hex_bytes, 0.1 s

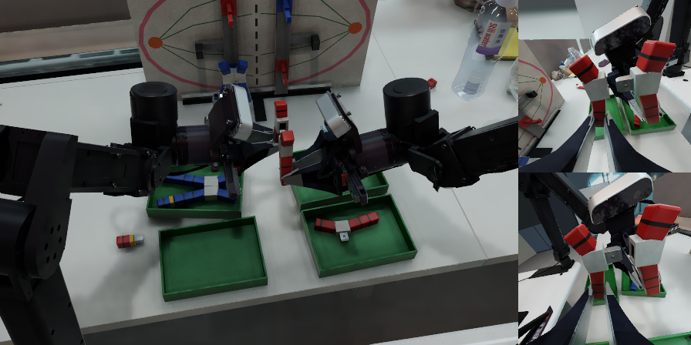R 43 567 433, -97 14 -21, -17 24 96, 16. L 22 566 495, 97 14 20, 17 20 -96, 16. Camera 715, 0 79 61, 100 0 0

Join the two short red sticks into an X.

8038207FE8008157FFFFF800800800800800800FFF
